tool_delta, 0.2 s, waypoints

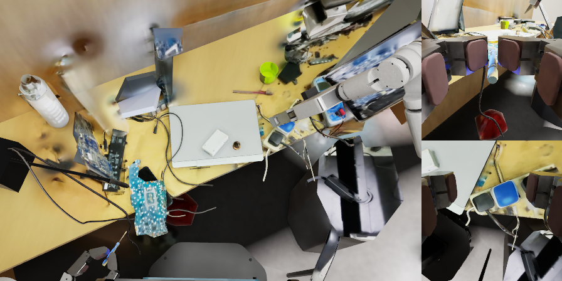R 247 1072 519, -29 93 24, 86 14 50, 101. L -303 1162 103, 52 7 85, 85 0 -52, 13. Camera 1241, 0 93 37, 100 0 0

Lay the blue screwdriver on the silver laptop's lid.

R500500500 L504503514502501500499
